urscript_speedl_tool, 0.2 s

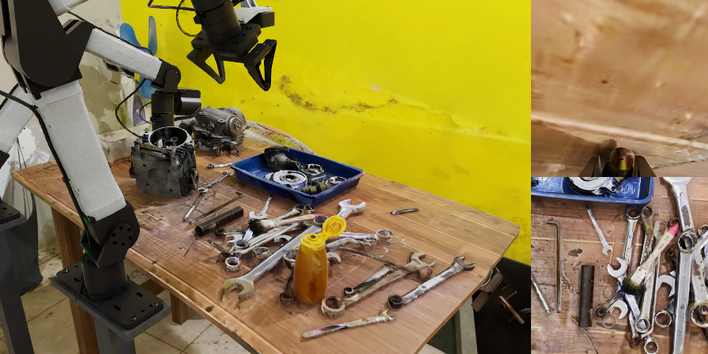R -40 152 790, 29 88 38, 80 0 -60, 98. L -258 446 1094, 2 95 -32, 95 -12 -28, 17. Camera 463, 0 39 92, 100 -1 0

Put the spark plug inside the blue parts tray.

speedl(in_tool([0.000, 0.000, 0.000, 0.00, 0.00, 0.00]), a=5) # right
rq_move(0) # right
speedl(in_tool([0.058, 0.163, -0.075, -0.33, 0.62, 0.31]), a=5) # left
rq_move(251) # left
